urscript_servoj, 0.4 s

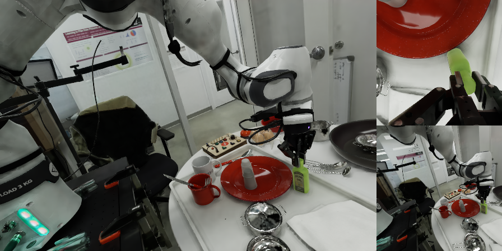R joints -7 62 -4 -85 6 147 78, 675 -124 114, 0 0 -100, 100 -2 0, 19. Camera 246 -479 507, 29 89 -34, 88 -39 -28
servoj([-0.1200, 1.0817, -0.0756, -1.4829, 0.1086, 2.5604, 1.3631])
rq_move(199)

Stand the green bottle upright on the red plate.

servoj([-0.0959, 0.9599, -0.0804, -1.5876, 0.1063, 2.5434, 1.3810])
rq_move(254)
